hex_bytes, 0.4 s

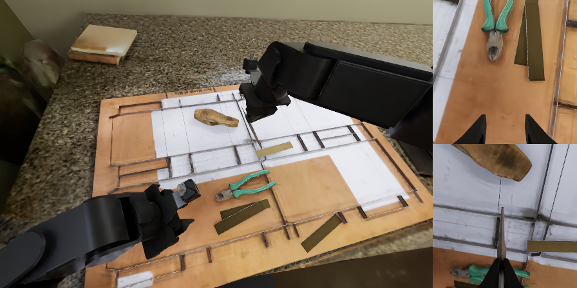R 114 363 296, -15 99 1, 94 14 31, 4. L -33 404 70, 56 79 25, 45 -3 -89, 33. Camera 506, 7 86 51, 100 -8 0

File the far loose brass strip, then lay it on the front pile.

6A657B8BA89A7D37C1FFF66663166582979C7E8A8F
